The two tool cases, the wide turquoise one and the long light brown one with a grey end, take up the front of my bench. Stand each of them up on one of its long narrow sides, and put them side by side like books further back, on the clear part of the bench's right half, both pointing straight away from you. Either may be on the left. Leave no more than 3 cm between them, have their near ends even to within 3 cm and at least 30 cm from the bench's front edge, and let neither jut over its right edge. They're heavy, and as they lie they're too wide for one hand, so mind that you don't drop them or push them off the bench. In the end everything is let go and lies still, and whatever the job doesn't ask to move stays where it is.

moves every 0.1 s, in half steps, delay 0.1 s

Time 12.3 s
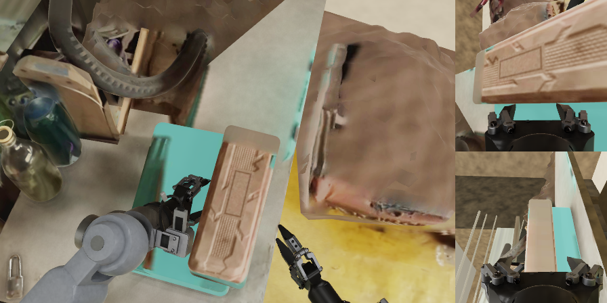C563 R523731323447501585503600501090e563699175 L489735343543572554482566427068e396713243

R491508506 L518498490
R493504504 L516498490
L514498491
L514498491
L514498491
L514498491
L514498491
L514498491
L514498491
R483502524 L485494495
R465504548 L456492497
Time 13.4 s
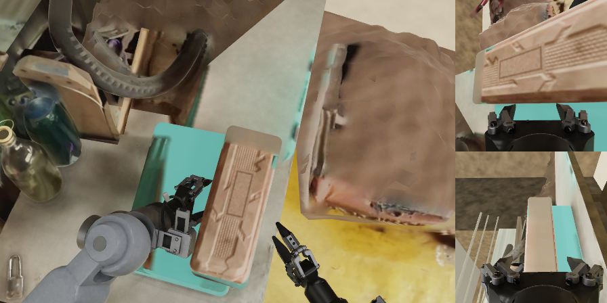C563 R521732326447500585500600500090e566699179 L490734342544572553482565427068e395713242

R470500539 L453492502
R475502536e503510534 L446490506
R472506543500502500500e503512540 L437486503
R468502542 L428486507
R476502530 L429482503
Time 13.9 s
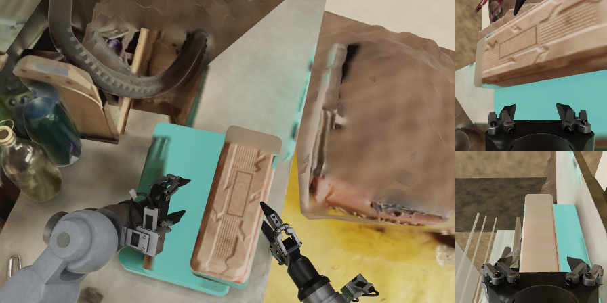C563 R513733337448499585500600501090e563703187 L476732342544572553481565426068e386710239

R485500524 L428480499
R491500516 L445484500
R495500507500500500460e510496510 L476492501
R500502500500500500460e513494505 L496498499
R500500498500498500460
